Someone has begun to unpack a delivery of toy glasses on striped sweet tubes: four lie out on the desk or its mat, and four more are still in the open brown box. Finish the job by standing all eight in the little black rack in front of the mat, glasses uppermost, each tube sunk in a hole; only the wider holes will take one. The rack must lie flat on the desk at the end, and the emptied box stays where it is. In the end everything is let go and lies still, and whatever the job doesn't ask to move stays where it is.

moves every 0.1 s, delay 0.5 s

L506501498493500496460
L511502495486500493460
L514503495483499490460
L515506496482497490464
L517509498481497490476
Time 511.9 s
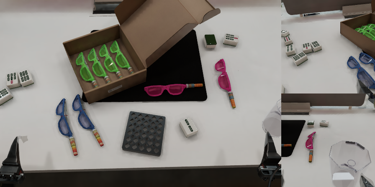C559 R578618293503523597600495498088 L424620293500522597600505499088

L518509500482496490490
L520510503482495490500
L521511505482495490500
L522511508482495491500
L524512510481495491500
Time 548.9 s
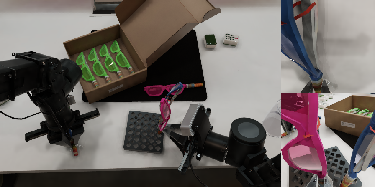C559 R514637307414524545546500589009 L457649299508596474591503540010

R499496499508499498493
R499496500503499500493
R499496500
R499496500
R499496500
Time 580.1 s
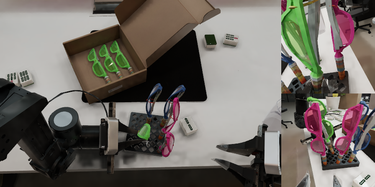C559 R541625288405510531530496595028 L502642301600505502501527404010

L500511508489497508491
L499511507492496507491
L498511505495496505491
L498510504496496504491
L498510504496496503491
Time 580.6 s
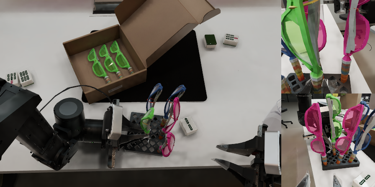C559 R541625288405510531530496595028 L503642304600508499498505400010

L498510504496496503491
L498510504496496503491
L498510504497496503491
L498509504497496503491
L498509504497496503491
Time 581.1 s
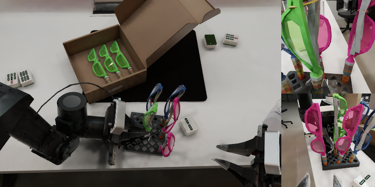C559 R541625288405510531530496595028 L504642304599512498498499400010

L498509504497496503491
L498509504497496503491
L498505504497496503491
L498500504497496503491
L498496504497497503491
L498493502
L499491499504500499491
L500489496510502496491
L501490494516503494491
L501490493521503493491
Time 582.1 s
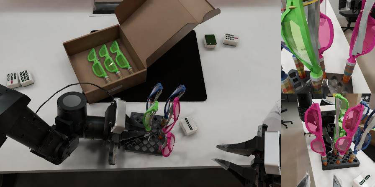C559 R541625288405510531530496595028 L504642305599514500500497400010

L501493492522503493491
L502493492523503492491
L502493494516503494491
L502493496509503496491
L501494497504503498491
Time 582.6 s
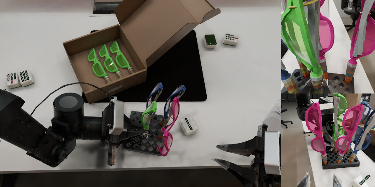C559 R541625288405510531530496595028 L502641305599513504503505400010

L501495497503503499491
L501496496502503499491
L501495496502503499491
L501495497502502498491
L501496498
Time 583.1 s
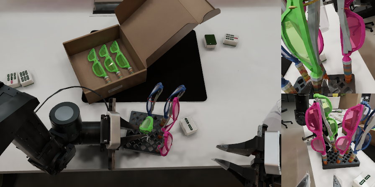C559 R541625288405510531530496595028 L503640304600507505503526403010

L501498499
hold
hold
hold
hold
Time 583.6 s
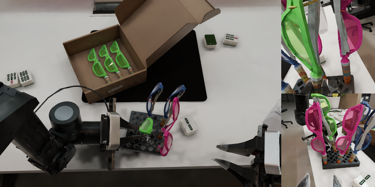C559 R541625288405510531530496595028 L503639303600506504502528404010

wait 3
L499503501
L499506502
L499508503
L499508503
L499505503
L498504501
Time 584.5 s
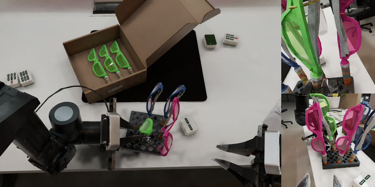C559 R541625288405510531530496595028 L503639303600505503501528404010

L498505500
L498505498
L498505497
L497505496
L498505496
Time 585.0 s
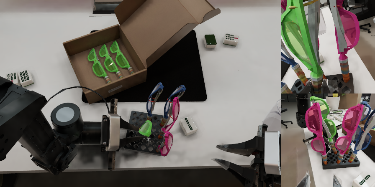C559 R541625288405510531530496595028 L503641303600504501500529404010

L498504496
L498504496
L499504497
L500504498
L500503499
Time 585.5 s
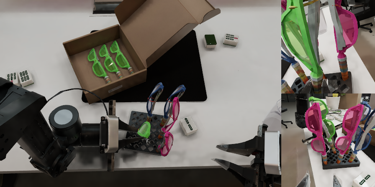C559 R541625288405510531530496595028 L502641303600504503501530405010

L500503499
L500503499
L499503500
L500503499
L500503499
L500503499
L501502501497500502491
L502501504496500503491
L503501505496500504491
L503499506496499504491
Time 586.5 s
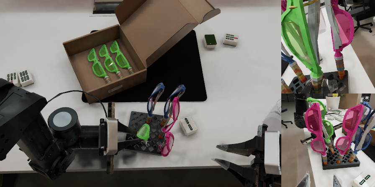C559 R541625288405510531530496595028 L502642302600505503502529404010

L502499507497498504491
L502498508497498504491
L502500508499498503491
L501502507
L499501505
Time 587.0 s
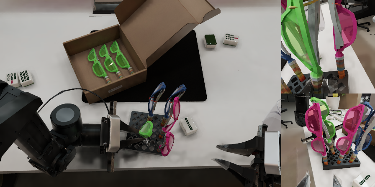C559 R541625288405510531530496595028 L503642302600508502500525403010

L499501503
L499501502
L498501501
L498502500
L498502499
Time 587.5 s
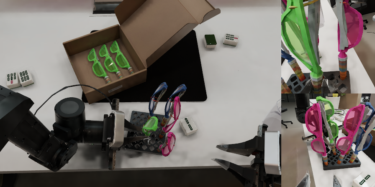C559 R541625288405510531530496595028 L503642303599512501499521402010

L498502498
L498502498
L498504500495499501491
L499506502491499502491
L499507503487499502491
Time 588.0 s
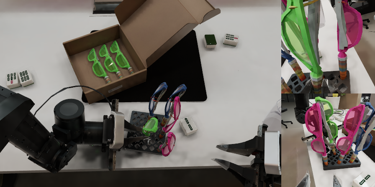C559 R541625288405510531530496595028 L503642303599512503500522403010

L499508505485499503491
L499508506484498503491
L499509507484497504491
L499510508486497504491
L499510510489497504491
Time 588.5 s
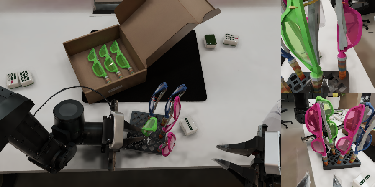C559 R541625288405510531530496595028 L503642303599512503500519402010

L498509509492496504491
L498509507495496503491
L498509506496495503491
L497509506497495503491
L497509506497495503491
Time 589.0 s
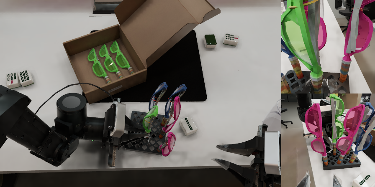C559 R541625288405510531530496595028 L504642304599513498498502400010

L497509506497495503491
L498509506497495503491
L498509506497495503491
L497509506497495503491
L497509506497495503491
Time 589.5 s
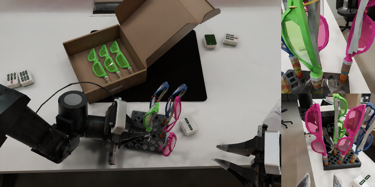C559 R541625288405510531530496595028 L504642304599514497497499400010

L498505504498497502491
L499501502499498501491
L499499501502499500491
L499497500505499499491
L499497500509499498491
L499497501513498498491
L500496502515498497491
L500496502516498496491
L500496503511498497491
L500496504507498498491
L500496504504498499491
L500496504503499499491
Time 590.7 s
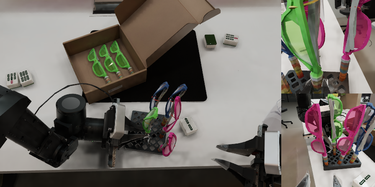C559 R541625288405510531530496595028 L504642304599513500499508400010

L500496504
L500496504
L501496503
L501497502
L500497501
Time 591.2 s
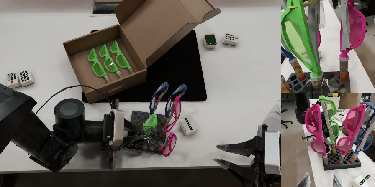C559 R541625288405510531530496595028 L504642303599511502500517402010

L500498501
hold
hold
hold
hold
